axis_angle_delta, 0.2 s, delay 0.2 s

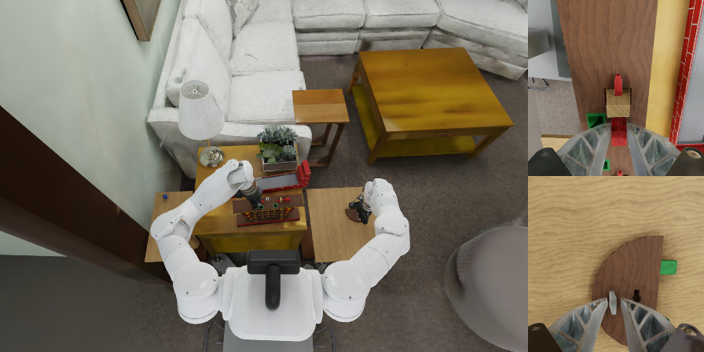R 431 -477 37, 1 0 -100, 99 -11 1, 20. L 435 35 219, 2 -26 -97, 99 10 0, 12. Camera -98 8 1389, 50 1 -87, 0 -100 -1

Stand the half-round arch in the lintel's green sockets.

right position: -0.1 0.1 -0.8; rotation: -0.56 0.82 0.14 0.2; gripper: 0.0
left position: 0.0 0.0 0.0; gripper: 0.0
